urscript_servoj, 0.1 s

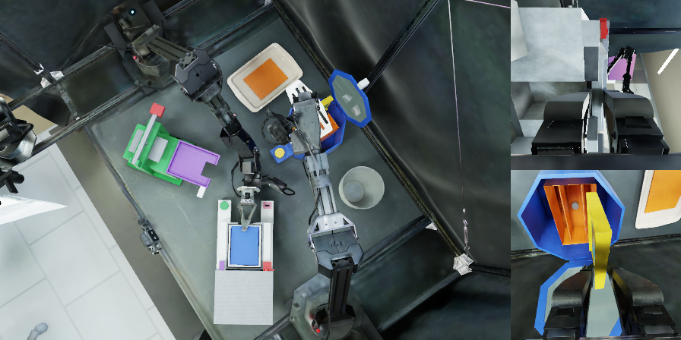R joints -22 31 -39 -15 84 -111, 268 21 215, 33 10 -94, 0 99 11, 15. L joints 9 45 8 -130 63 63, -62 -135 90, -57 -82 0, 0 0 100, 9. Camera -63 -163 1283, 10 12 -99, 83 -56 1
servoj([-0.3896, 0.5477, -0.6833, -0.2698, 1.4619, -1.9406]) # right
rq_move(196) # right
servoj([0.1657, 0.7861, 0.1441, -2.2704, 1.1018, 1.0946]) # left
rq_move(220) # left

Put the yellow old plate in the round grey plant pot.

servoj([-0.4270, 0.5311, -0.7866, -0.1956, 1.5469, -1.9466]) # right
rq_move(255) # right
rq_move(255) # left
